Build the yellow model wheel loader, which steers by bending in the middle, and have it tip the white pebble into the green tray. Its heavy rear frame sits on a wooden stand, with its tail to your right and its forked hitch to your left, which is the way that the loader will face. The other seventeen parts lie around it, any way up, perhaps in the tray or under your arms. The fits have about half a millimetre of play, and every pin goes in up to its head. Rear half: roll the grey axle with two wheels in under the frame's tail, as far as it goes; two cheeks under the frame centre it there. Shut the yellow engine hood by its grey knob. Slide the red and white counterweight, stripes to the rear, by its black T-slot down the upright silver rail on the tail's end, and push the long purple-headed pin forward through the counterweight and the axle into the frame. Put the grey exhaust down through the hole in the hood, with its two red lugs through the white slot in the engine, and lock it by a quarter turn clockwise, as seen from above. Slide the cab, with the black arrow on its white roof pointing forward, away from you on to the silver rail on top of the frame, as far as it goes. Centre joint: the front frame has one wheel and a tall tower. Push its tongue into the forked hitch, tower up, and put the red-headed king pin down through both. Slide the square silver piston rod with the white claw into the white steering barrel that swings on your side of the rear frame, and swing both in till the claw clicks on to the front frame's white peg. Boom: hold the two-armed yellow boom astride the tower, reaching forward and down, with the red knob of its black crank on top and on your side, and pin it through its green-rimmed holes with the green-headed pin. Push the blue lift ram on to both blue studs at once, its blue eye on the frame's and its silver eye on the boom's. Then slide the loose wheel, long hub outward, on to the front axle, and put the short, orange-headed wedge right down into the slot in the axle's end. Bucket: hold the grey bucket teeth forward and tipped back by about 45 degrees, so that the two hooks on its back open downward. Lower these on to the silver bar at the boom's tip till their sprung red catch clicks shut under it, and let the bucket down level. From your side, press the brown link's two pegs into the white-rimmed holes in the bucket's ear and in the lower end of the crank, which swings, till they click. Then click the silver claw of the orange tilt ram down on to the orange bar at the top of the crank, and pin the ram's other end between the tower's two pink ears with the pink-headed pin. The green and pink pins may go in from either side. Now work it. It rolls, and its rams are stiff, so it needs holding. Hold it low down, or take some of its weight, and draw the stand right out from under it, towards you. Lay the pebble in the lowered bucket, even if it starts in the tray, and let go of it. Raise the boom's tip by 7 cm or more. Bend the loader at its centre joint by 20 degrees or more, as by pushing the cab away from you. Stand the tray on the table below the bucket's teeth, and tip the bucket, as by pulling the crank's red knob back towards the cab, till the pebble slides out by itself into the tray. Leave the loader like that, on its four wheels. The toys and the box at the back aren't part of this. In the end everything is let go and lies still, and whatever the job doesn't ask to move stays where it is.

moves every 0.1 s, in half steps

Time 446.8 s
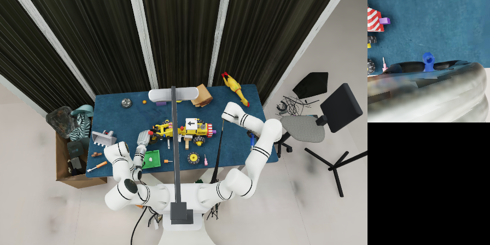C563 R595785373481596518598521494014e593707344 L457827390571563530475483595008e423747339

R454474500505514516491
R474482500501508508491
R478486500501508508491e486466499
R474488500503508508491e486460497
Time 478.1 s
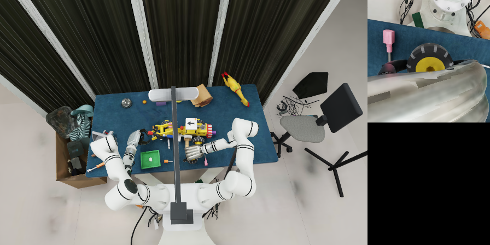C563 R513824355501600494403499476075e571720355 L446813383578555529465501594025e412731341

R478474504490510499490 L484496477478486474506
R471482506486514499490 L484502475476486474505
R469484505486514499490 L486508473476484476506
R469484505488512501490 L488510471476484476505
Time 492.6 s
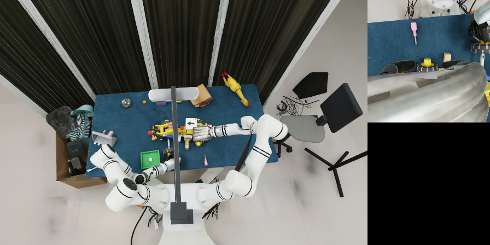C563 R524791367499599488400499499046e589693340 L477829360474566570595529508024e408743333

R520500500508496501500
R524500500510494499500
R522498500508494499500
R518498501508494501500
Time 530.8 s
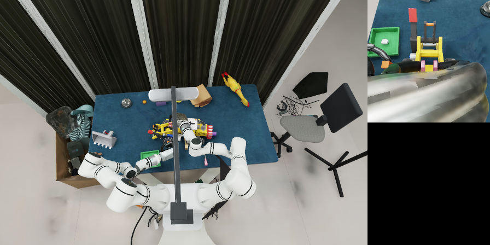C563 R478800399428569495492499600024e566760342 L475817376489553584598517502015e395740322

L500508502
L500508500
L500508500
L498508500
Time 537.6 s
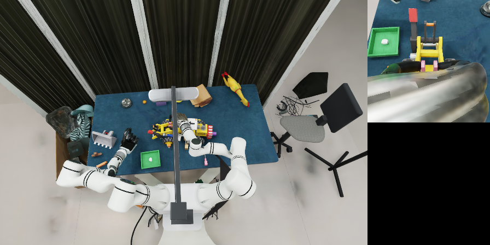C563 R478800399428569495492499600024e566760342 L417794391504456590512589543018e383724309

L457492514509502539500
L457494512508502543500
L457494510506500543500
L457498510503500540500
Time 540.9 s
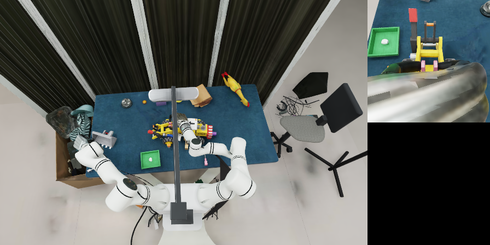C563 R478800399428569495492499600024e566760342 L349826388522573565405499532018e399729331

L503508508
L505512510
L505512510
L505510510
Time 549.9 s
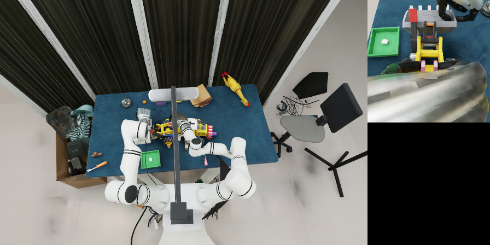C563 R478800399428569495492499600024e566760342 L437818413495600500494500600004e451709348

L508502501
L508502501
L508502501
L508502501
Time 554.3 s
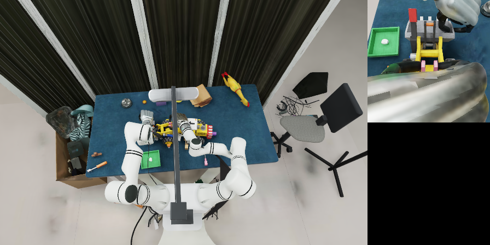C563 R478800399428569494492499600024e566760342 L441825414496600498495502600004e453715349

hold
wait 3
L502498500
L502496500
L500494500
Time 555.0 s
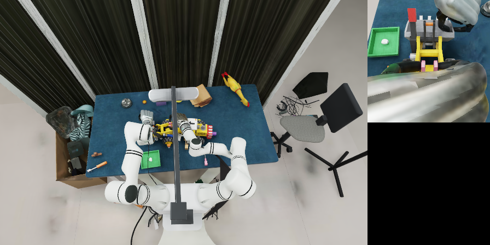C563 R478800399428569494492499600024e566760342 L440824414496600498495502600004e453715349

L502494500
L502496500
L504496500
L504494502
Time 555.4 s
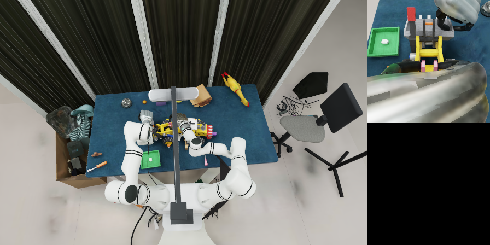C563 R478800399428569494492499600024e566760342 L440824413496600498495502600004e453714349

L504494502
L500500500
L500500500
hold
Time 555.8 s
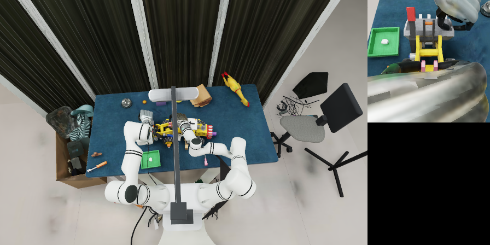C563 R478800399428569495492499600024e566760342 L440823413496600498495502600004e453714349

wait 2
L502498502
L504496502
L504496500
L504496500
L504494502
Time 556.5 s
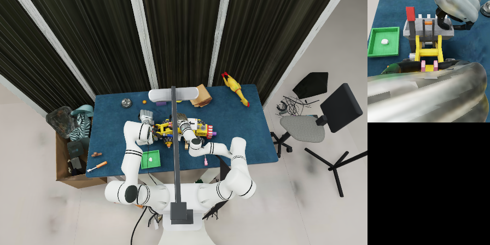C563 R478800399428569495492499600024e566760342 L440823413496600498495502600004e453713349

L506494504500498500500
L506494504
L500500500
L500500500
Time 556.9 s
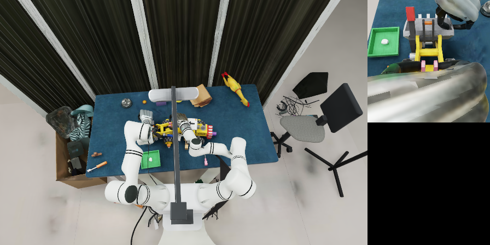C563 R478800399428569495492499600024e566760342 L440823413495600497494502600004e453713348

hold
hold
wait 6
L502506502
L502512504500500498500
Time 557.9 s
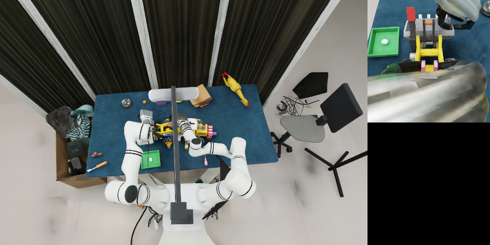C563 R478800399428569495492499600024e566760342 L440823414496600498494502600004e452713349

L500514502499500490500
L496512500499500484500
L492508499501500484500
L492508499501500482500
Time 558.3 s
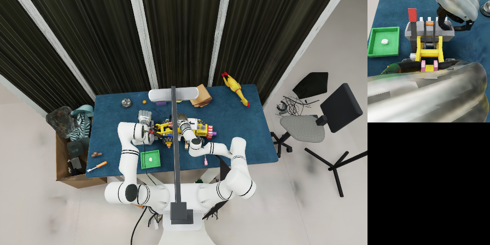C563 R478800399428570494492499600024e566760342 L440825414507600498494502600004e445714349

L492508497501500482500
L492506497501500482500
L492508497501500482500
L492508499501500482500
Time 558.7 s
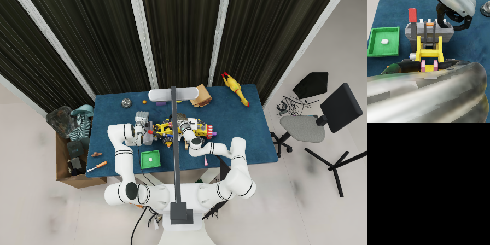C563 R478800399428570494492499600024e566760342 L439826413521598500494502600004e434716349

L492508499501500482500
L492508499500500482500
L494508500500500482500
L494508500501500482500
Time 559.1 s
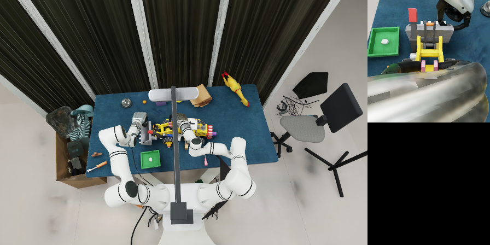C563 R478800399428570494492499600024e566760342 L438828414534594500495501600004e424719347

L494510498501500482500
L494510498501500482500
L496510500501500482500
L496510498500500482500
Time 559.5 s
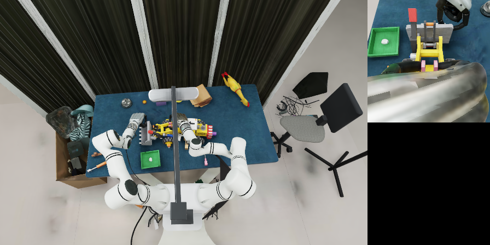C563 R478800399428569494492499600024e566760342 L437829414547588502494501600004e416724344

L496510498499500484500
L498510498501500486500
L498510498501500486500
L500510500501500486500e478530480
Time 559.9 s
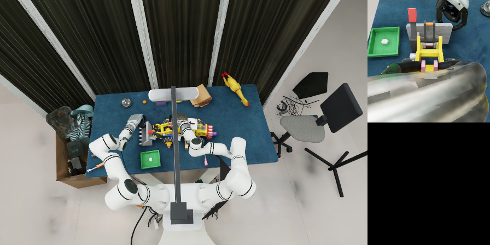C563 R478800399428569495492499600024e566760342 L436830413557582502494501600004e411729341

L500508500501502486500e480532480
L498510498501500484500
L500508498501500492500
L502504498
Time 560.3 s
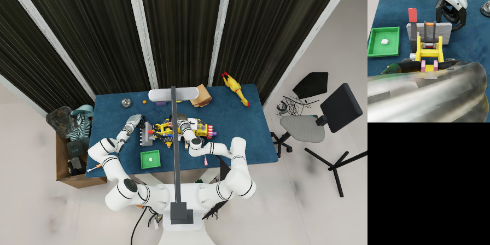C563 R478800399428569495492499600024e566760342 L436831413563577503495501600004e409734338

hold
hold
L500506500500502494500
L500508500501502488500
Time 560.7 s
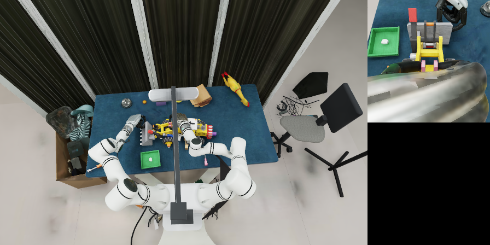C563 R478800399428569495492499600024e566760342 L436831414566575503495501600004e409736337

L500512498503502486500
L500512500503502486500
L500508498500502494500
L500504498
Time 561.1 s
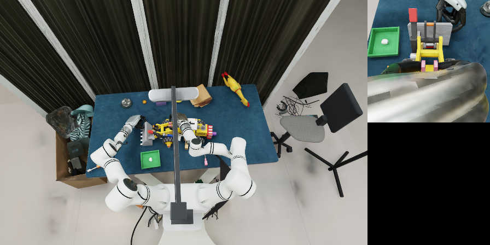C563 R478800399428569495492499600024e566760342 L436832414572569503496500600004e409742335

L500500500
hold
hold
hold
L500502498500500500519
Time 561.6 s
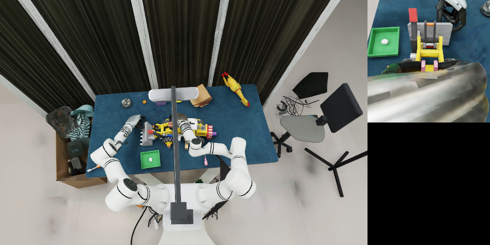C563 R478800399428569495492499600024e566760342 L436832414572570503496500600005e409742335

L500502500500500500519
L500500500500500500509
hold
L500504498
hold
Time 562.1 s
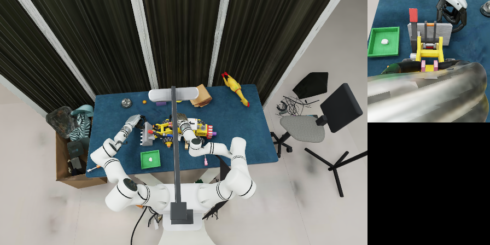C563 R478800399428569495492499600024e566760342 L436832414572570503496500600012e409741335

hold
L500504496
L492492495
L482480497
L476472500
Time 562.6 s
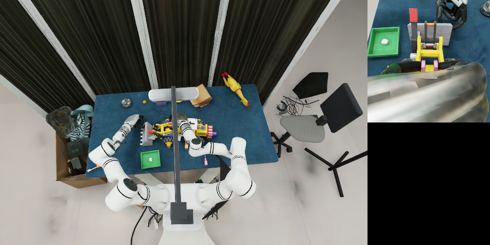C563 R478800399428569495492499600024e566760342 L434830414572570503496500600012e408739335

L476472500
L478472498
L478472498
L486484499
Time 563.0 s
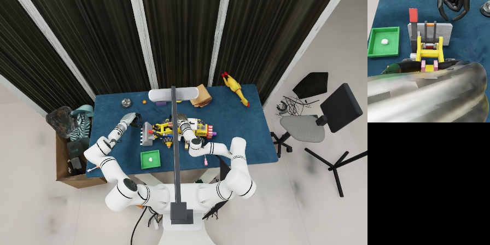C563 R478800399428569495492499600024e566760342 L430824414572570503496500600012e405734335

L494496500
hold
hold
hold
L477472506500484500505
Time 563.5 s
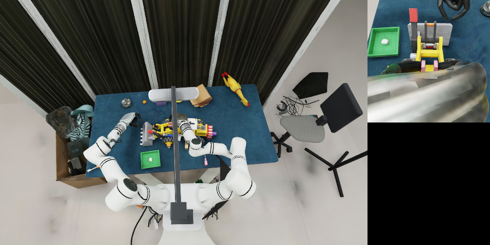C563 R478800399428569495492499600024e566760342 L428823414571570504494500600012e404732335

L453444514500468500505
L442430519502460496506
L444436517502462496505
L443452507500462494506
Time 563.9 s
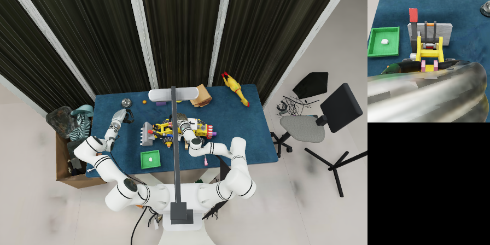C563 R478800399428569495492499600024e566760342 L417811417567570523469498595015e400719334

L442462503500462496505
L440474495500462498506
L440476493500462498506
L437482483500462498506
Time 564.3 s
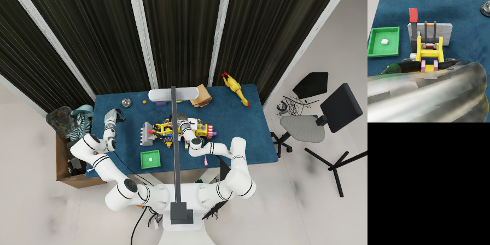C563 R478800399428569495492499600024e566760342 L404806416559570541444499583019e400712334

L436486479502462498505
L436492471502462498506
L439494467500462498505
L464496479500478500500
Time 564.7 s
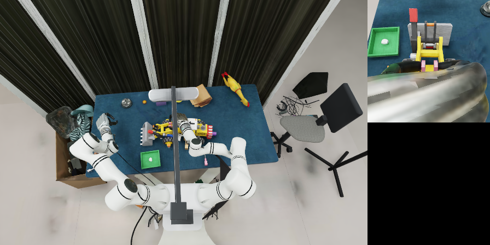C563 R478800399428569495492499600024e566760342 L391804410547569555425499566021e400710334

L468496477500480500505e491502493
L455500464500470500505e491504491
L462502471500476498505
L469504467500478498506
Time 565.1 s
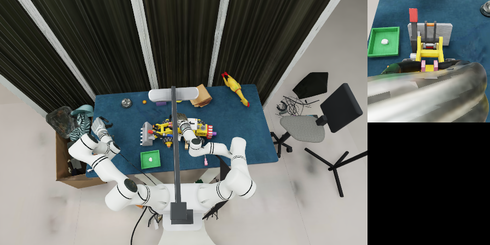C563 R478800399428569495492499600024e566760342 L384804405538569562415498553023e399711333

L462506455500472498505
L467508461500476500500
L471510461500478500500
L466512449500472498500
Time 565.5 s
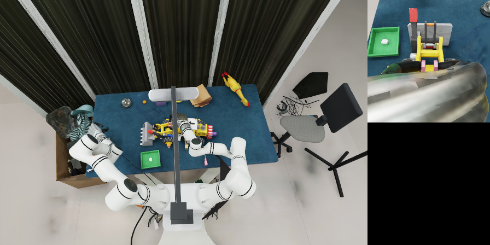C563 R478800399428569495492499600024e566760342 L376805397526568569407498537025e398713332

L470512453500476498500
L476514454500478500505
L474518446500474500505
L476520446498476498500
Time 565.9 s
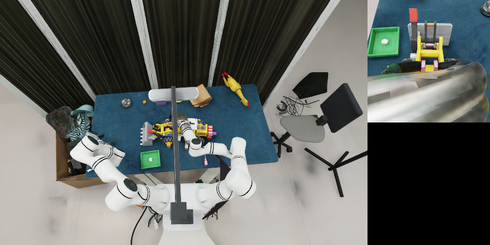C563 R478800399428569495492499600024e566760342 L370807386513568572402498519026e398716332

L480522448498478498500
L479524442500474500500
L481526440500476500500
L483532444500478500500e491540487
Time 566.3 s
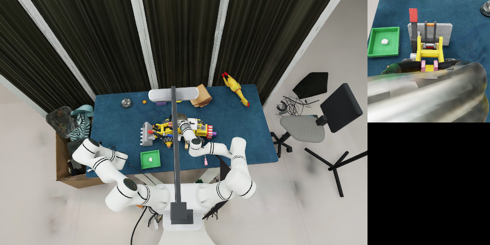C563 R478800399428569495492499600024e566760342 L365812375501567574400498503026e397722331

L485538443498476500500e491546485
L489538443498478498500
L493524465500486498500
L494520471500490500500
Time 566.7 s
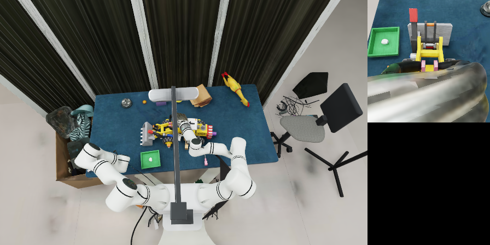C563 R478800399428569495492499600024e566760342 L363818367492567574401499490026e396729329

L496522474500488500500
L497524470498488500500
L498516478500492500500
L498514480500494500500
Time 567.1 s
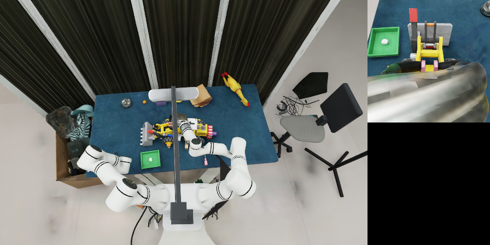C563 R478800399428569495492499600024e566760342 L362821362487567573401498484026e397733328

L497512484500494500500
L497512486498494498500
L497510486500494498500
L499510486
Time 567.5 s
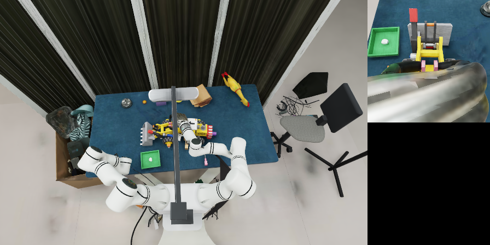C563 R478800399428569495492499600024e566760342 L361823359484567573402499480026e397735328

L499512486498496500500
L499506492
L500502496
hold
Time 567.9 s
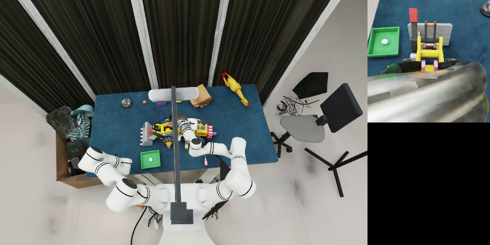C563 R478800399428569495492499600024e566760342 L361824358483567572402499479026e397736327

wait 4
L500506502
L499510508
L499512512
L499512512
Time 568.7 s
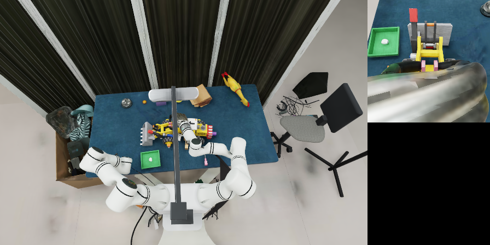C563 R478800399428569495492499600024e566760342 L361826360483568572402498479026e398737328

L499510510
L501510510
L501510512
L499512512
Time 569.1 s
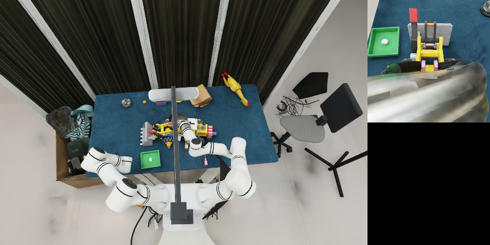C563 R478800399428569495492499600024e566760342 L360827362483568572402498478026e399738328

L499512512
L499508510
L501508510
L499510510
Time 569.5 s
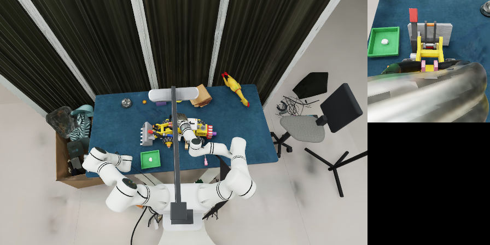C563 R478800399428569495492499600024e566760342 L360829363483568572402498478026e400740328

L501510508
L500504504
hold
hold
hold
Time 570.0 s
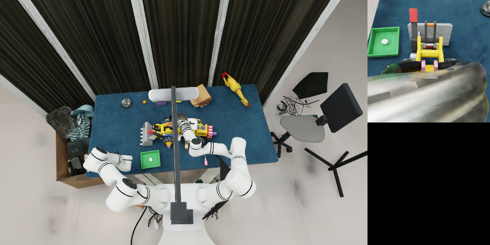C563 R478800399428569495492499600024e566760342 L360830364483568572402498479026e400740329

L500500502500500500469
L500500502500500500469
L500500502500500500490
L502500500500500500490
L502500500502500500490
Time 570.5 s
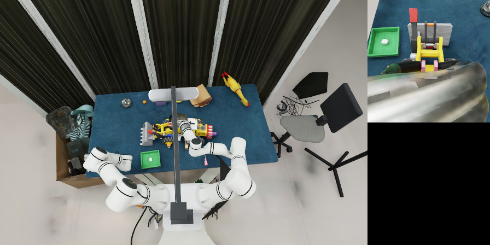C563 R478800399428569495492499600024e566760342 L360830364483568572402498478015e400740329

hold
hold
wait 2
L500490500
L500478500
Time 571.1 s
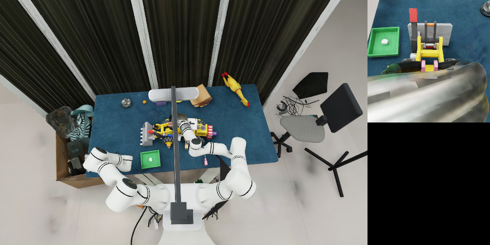C563 R478800399428569495492499600024e566760342 L360829364483567572402499479015e400740329

L496470502
L498470502
L498482502
L498492502
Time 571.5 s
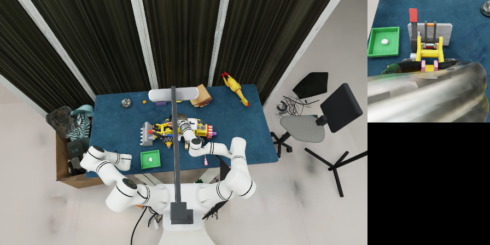C563 R478800399428569494492499600024e566760342 L360825364483567572402498479015e398736329

hold
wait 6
L495490514496516504490
L490480529489532507490
L487474535489536511490
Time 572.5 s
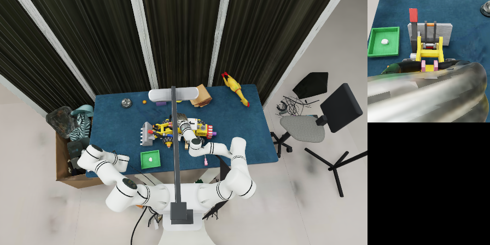C563 R478800399428569494492499600024e566760342 L359822368491570571400494493015e397732329

L491474533491536511490
L503478532489538509490
L509480533489538511490
L517484534491538511490
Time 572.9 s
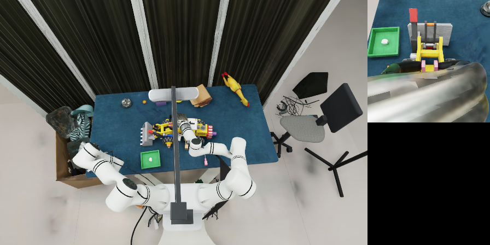C563 R478800399428569494492499600024e566760342 L360817375504574567403487520015e396727329

L523486534491538511490
L530486531489536513490
L534488529491536513490
L536488527491536513490e498490500
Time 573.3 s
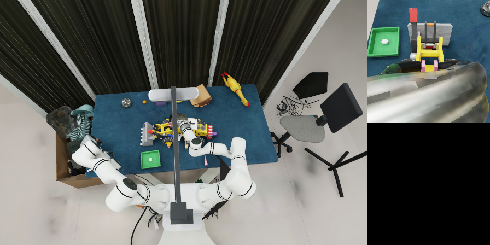C563 R478800399428569494492499600024e566760342 L366815382514580559413481546015e397724331

L536486525491536515490e498490500
L538486523495536516490
L543488520493536517490
L547490516493536517490
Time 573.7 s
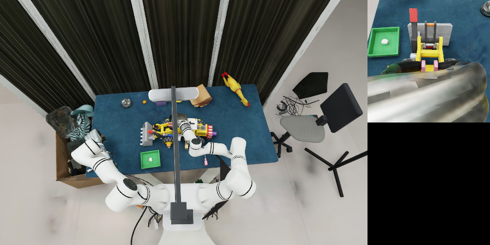C563 R478800399428569494492499600024e566760342 L375812386518585550431475568015e397722332

L549492516495536518490
L547492512494534520490
L551494510494534520490
L553494508496536520490
